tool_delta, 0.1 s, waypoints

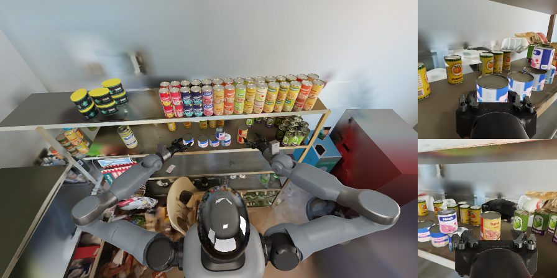R 219 803 741, -37 25 89, 92 0 39, 82. L -166 879 782, 57 27 78, 81 0 -59, 65. Camera 923, -2 74 67, 100 3 0

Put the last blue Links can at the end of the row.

R500501500501499500501 L502514508499501501488
